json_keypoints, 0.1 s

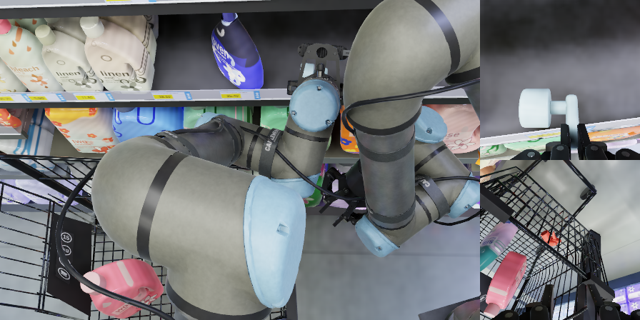R 335 -174 -313, -11 54 -83, -86 -48 -19, 34. L 562 -227 -176, 54 -26 -80, -42 -91 1, 10. Camera 4 -7 860, 40 -1 -92, -27 -96 -10
{"right": {"points": [348.6, -238.9, -213.0, 358.0, -161.1, -307.9, 311.7, -187.0, -318.3]}, "left": {"points": [496.9, -195.2, -80.1, 555.8, -240.5, -175.5, 568.5, -213.3, -175.9]}}

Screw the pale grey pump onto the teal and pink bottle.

{"right": {"points": [369.9, -217.4, -217.7, 379.3, -138.9, -312.0, 330.9, -161.9, -320.3]}, "left": {"points": [482.8, -133.7, -75.0, 524.2, -180.0, -178.2, 533.7, -162.2, -180.3]}}
